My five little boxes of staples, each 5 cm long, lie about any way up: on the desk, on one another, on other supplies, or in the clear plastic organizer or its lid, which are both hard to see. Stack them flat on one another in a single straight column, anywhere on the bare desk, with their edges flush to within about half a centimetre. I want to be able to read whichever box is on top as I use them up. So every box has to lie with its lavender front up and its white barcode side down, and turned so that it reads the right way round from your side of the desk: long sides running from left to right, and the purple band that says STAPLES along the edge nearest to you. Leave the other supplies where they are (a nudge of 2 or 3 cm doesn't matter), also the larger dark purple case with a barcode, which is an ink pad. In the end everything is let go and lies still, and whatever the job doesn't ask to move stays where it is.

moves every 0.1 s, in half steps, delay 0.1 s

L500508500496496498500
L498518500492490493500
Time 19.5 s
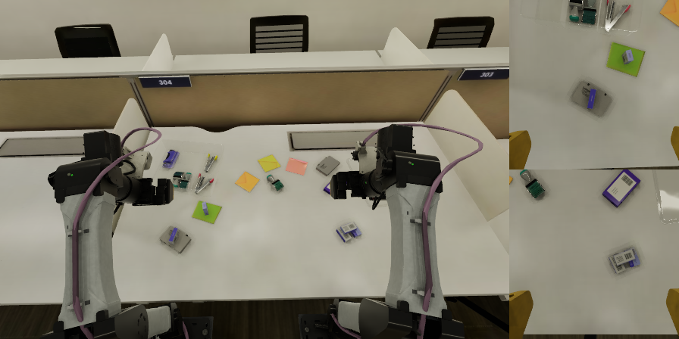C551 R565640346498590544600502502094 L430638342501589545600498502094

L498538500485478487500
L496558500477468482500
L496570500473462478500
L494572500472458476500
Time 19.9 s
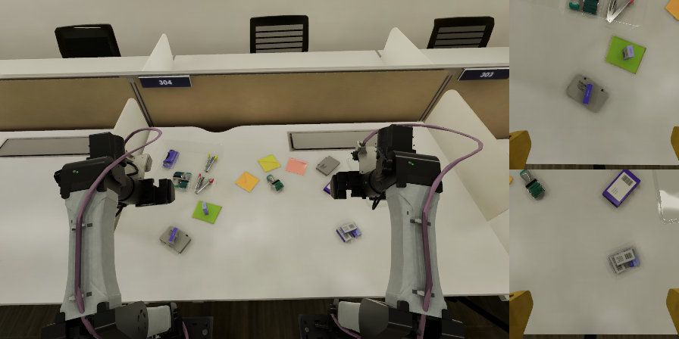C551 R565640346498590544600502502094 L430644342502592538599493511094

L494570498474456476500
L494568498474454476500
L496568496474452476500
L498566498474452474500
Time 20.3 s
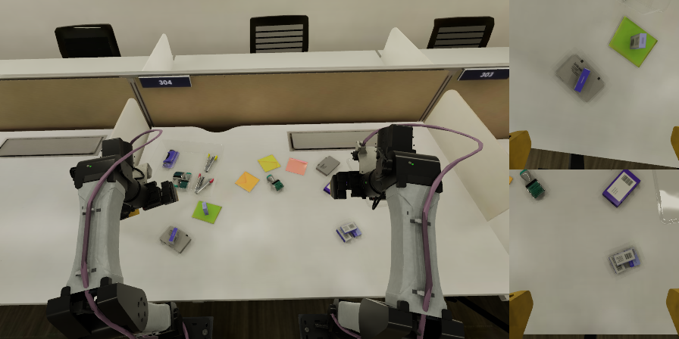C551 R565640346498590544600502502094 L429655343505597526594486532094

L500568498472454474492
L500568496472454472492
L500568494472454472491
L503568492472454472495
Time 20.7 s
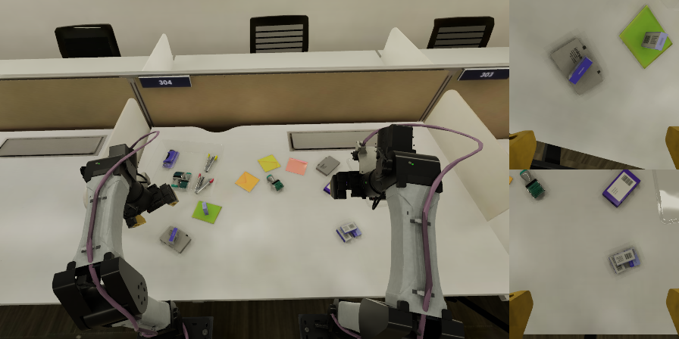C551 R565640346498590544600502502094 L428665343512598514583482553086

L504566494472454472495
L504566494470454472500
L505566492470454472500
L505566490470452472500
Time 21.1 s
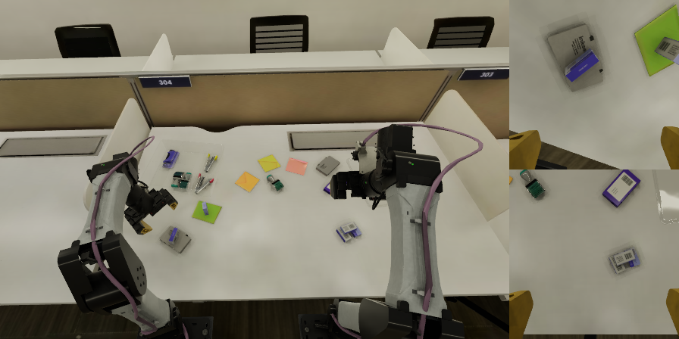C551 R565640346498590544600502502094 L427676344521598505568482571081

L507566490468454472500
L509564491468454472500
L509562493470456472500
L509554489472458474500
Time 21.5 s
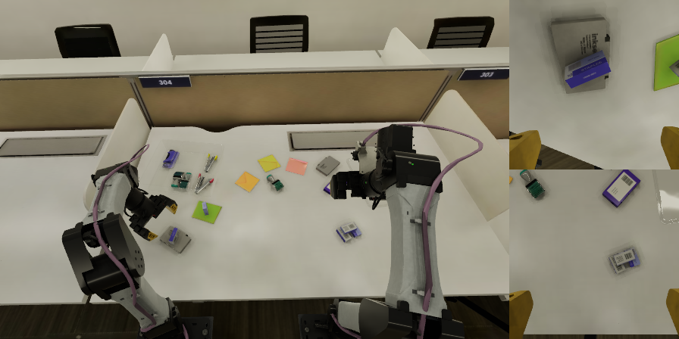C551 R565640346498590544600502502094 L426686344531595498549486586081

L509542489475464478500
L511534489477470480500
L511528487479474483500
L511526485481478483500
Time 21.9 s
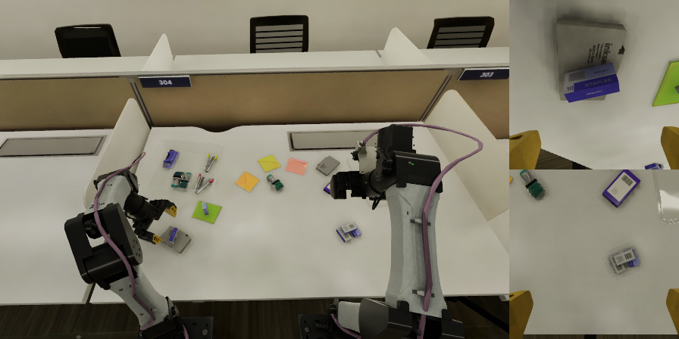C551 R565640346498590544600502502094 L425693345539592495534490593081

L511522483481480485500
L511520483481482485500
L511516483483484485500
L511516483483486485500
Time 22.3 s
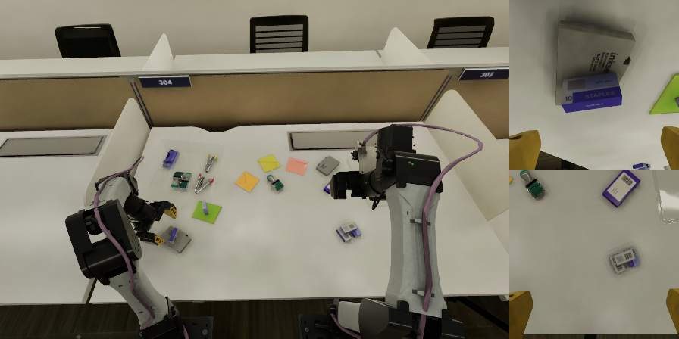C551 R565640346498590544600502502094 L425697345543590495527493596081

L511516481483486485500
L511512481483488487500
L513506481485490489500
L513502481487492491500
